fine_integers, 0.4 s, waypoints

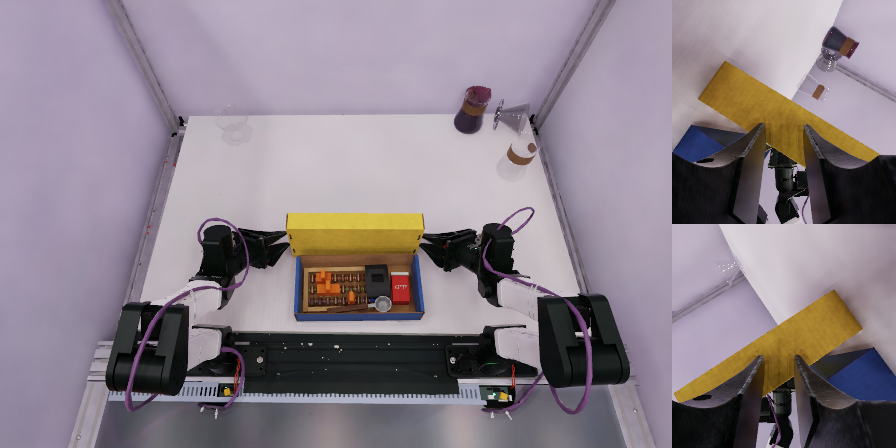R 276 -179 76, 71 51 -47, -55 0 -83, 23. L 279 181 80, 75 -47 -46, 53 2 85, 30. Camera -179 25 966, 49 2 -87, 1 -100 -2
27575,-17887,7579,-16759,12430,-3794,2279,27854,18071,8042,16480,12686,4340,2994

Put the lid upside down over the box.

27191,-16817,7672,-16815,12236,-3594,2312,27200,16613,7663,16691,12528,3896,2976
